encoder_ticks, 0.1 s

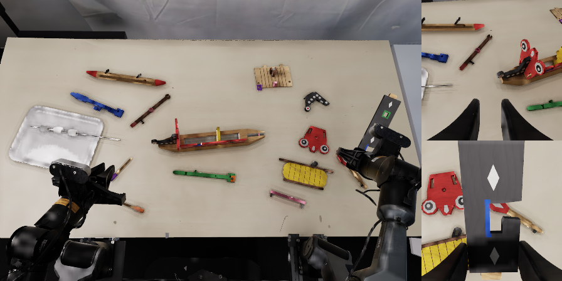R joints -27 67 -44 1 50 0, 227 -404 177, 37 -18 -91, -44 -90 -1, 43. L joints -10 31 -32 -11 44 9, 189 232 238, 76 -27 -60, -28 -96 8, 16. Camera 7 2 933, 34 -2 -94, 0 -100 2
1745,2809,1543,2058,2617,2049,43,1934,2397,1688,1918,2544,2147,16

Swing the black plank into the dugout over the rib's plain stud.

1745,2809,1543,2058,2617,2049,0,1854,2341,1722,1883,2527,2169,17
